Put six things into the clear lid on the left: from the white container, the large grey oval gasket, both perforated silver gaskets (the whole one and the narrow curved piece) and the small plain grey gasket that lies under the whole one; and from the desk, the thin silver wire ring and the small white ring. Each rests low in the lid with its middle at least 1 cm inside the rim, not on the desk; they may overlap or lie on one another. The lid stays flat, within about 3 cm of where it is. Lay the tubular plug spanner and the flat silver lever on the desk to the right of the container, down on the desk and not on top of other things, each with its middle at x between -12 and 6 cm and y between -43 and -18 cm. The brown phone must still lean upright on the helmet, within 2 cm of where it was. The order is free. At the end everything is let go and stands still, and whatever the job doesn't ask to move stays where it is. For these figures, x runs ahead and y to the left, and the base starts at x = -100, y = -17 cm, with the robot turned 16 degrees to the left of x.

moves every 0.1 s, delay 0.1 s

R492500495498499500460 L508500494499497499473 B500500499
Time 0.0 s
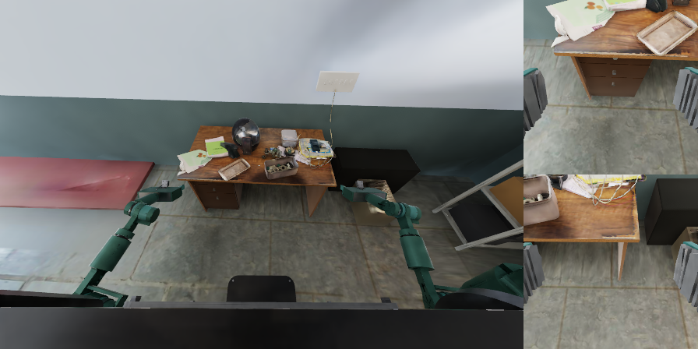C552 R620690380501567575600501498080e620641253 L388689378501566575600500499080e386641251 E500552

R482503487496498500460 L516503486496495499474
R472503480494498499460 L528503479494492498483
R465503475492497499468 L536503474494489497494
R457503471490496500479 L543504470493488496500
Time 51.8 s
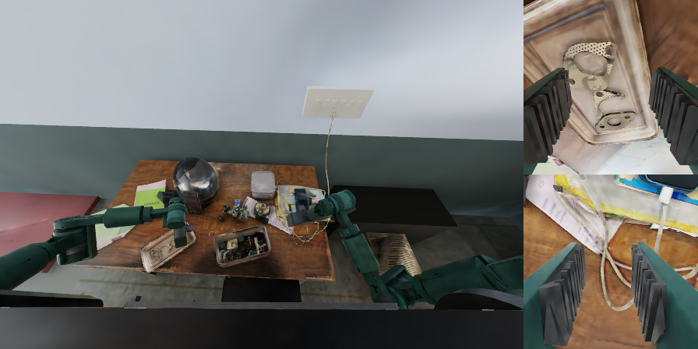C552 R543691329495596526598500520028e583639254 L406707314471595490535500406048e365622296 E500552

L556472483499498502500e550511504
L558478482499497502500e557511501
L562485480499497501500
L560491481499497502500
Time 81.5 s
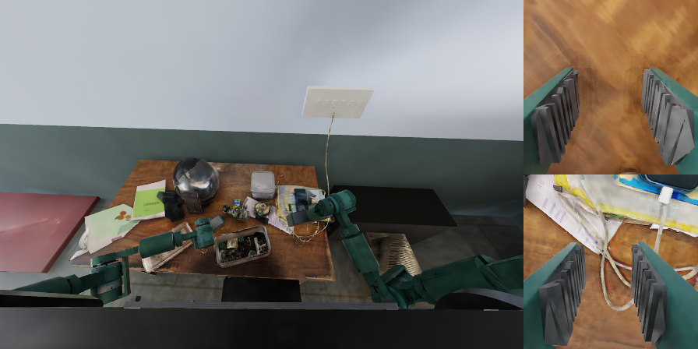C552 R543691329495596526598500520028e582639254 L434724326484597519578501562039e388637274 E500552

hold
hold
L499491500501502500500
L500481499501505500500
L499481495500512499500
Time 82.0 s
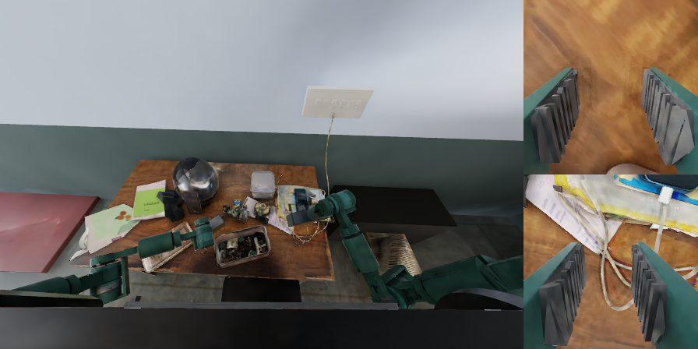C552 R543691329495596526598500520028e582639254 L434721326485597520580500560039e386637274 E500552

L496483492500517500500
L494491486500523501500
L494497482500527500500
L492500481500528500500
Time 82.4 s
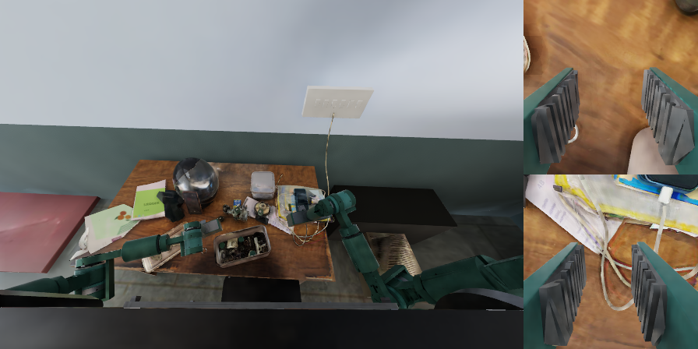C552 R543691329495596526598500520028e582639254 L433715321492597524594500533039e377636273 E500552

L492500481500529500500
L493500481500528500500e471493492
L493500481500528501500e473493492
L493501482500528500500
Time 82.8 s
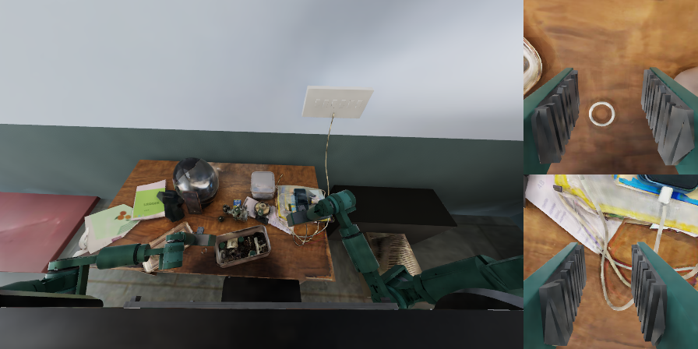C552 R543691329495596526598500520028e582639254 L431715313503597526599500489039e363633271 E500552

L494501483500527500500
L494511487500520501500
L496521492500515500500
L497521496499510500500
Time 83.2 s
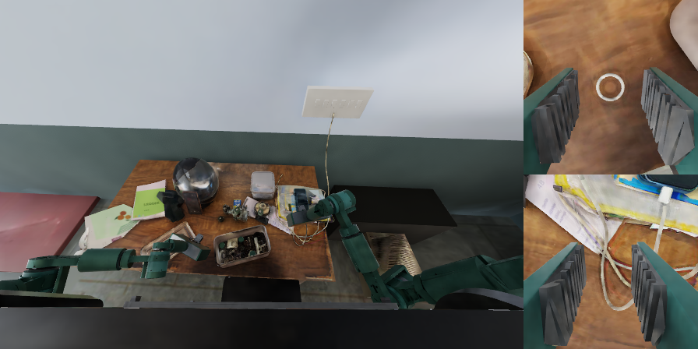C552 R543691329495596526598500520028e582639254 L429718306512597523589500455039e354629271 E500552

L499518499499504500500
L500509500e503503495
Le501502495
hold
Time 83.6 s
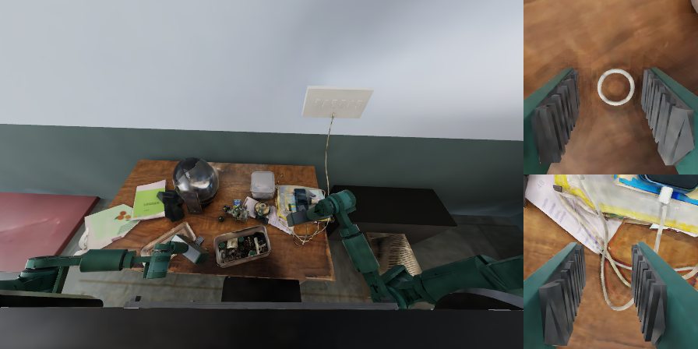C552 R543691329495596526598500520028e582639254 L428724306513597522586501449039e354629271 E500552

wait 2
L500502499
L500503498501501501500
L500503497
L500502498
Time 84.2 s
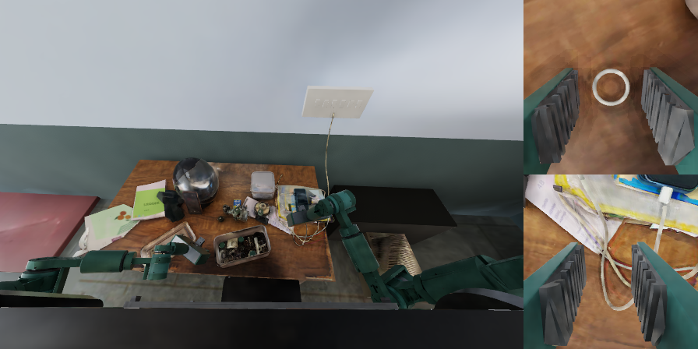C552 R543691329495596526598500520028e582639254 L428724305513597523585501448039e354630270 E500552

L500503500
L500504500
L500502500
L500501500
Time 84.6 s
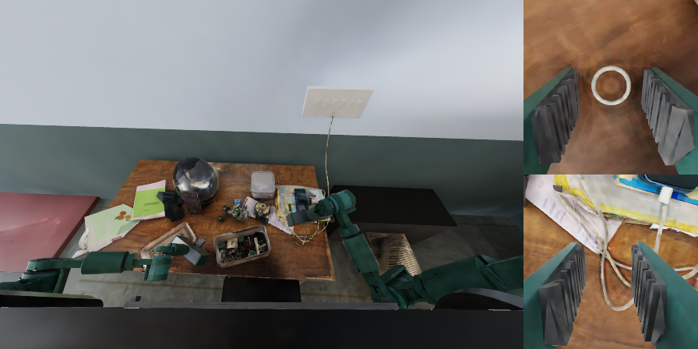C552 R543691329495596526598500520028e582639254 L428725305512597523585501448039e355630270 E500552

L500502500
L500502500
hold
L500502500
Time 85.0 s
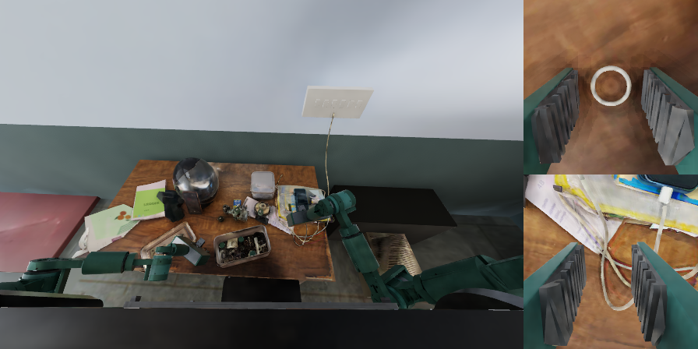C552 R543691329495596526598500520028e582639254 L428726305512597523585501448039e355630270 E500552

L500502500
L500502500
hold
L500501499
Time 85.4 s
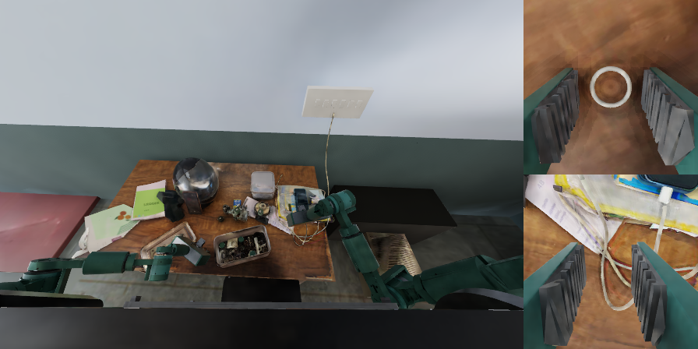C552 R543691329495596526598500520028e582639254 L428727305512597523585501448039e355630270 E500552

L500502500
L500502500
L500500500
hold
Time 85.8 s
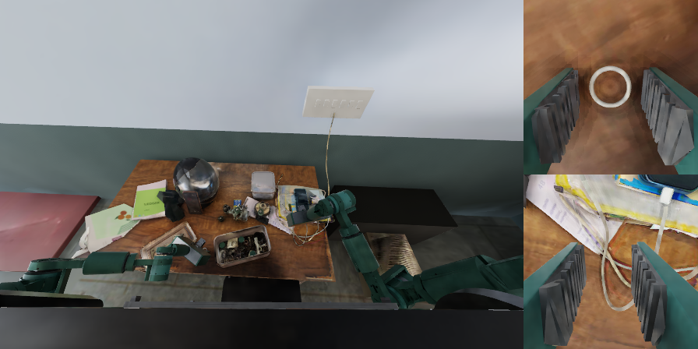C552 R543691329495596526598500520028e582639254 L428727305513597523585501448038e355630270 E500552

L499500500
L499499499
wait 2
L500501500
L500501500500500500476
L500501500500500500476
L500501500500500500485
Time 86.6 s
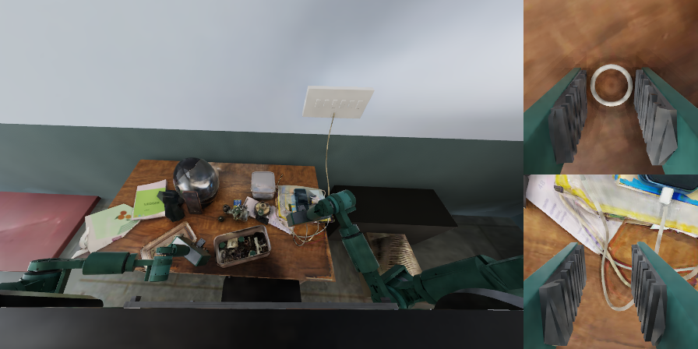C552 R543691329495596526598500520028e582639254 L429727305513597523585501448028e355630269 E500552

L500500500500500500488
L500500500500500500488
L500501500500500500488
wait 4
L499490501
L498480502
L486479506
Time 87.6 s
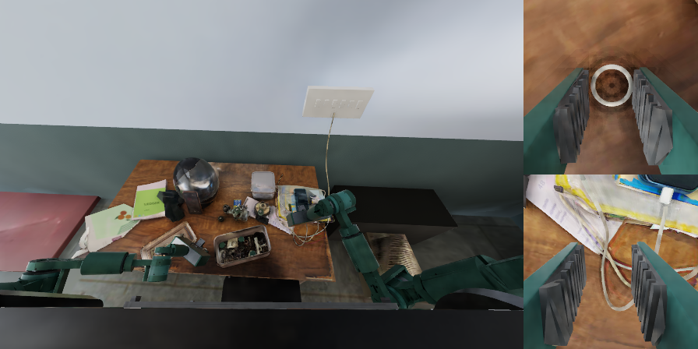C552 R543691329495596526598500520028e582639254 L428724304513597522585501448027e353629270 E500552

L475481510
L461487515
L451493520
L450495520
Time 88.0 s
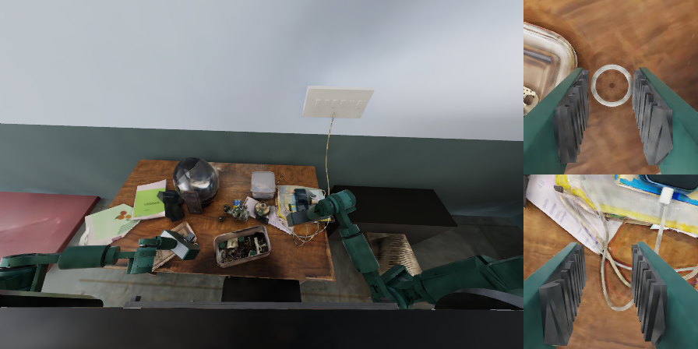C552 R543691329495596526598500520028e583639254 L416717309513597522585500448027e343622271 E500552

L453494519e471476496
L461498516e479483495
L471503511
L482509507
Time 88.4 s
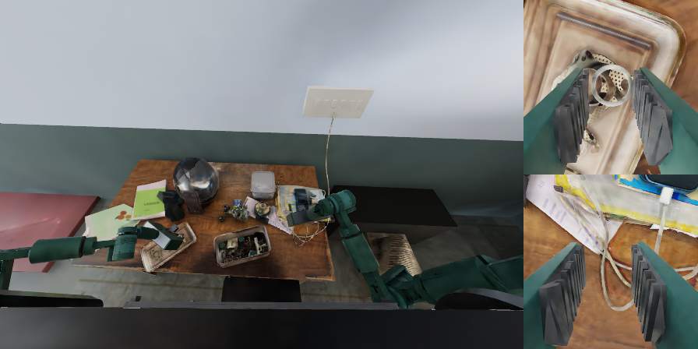C552 R543691329495596526598500520028e582639254 L398715317512597523585502448027e332613270 E500552

L489513504
L494516503
L497519501
L499511500500500500514
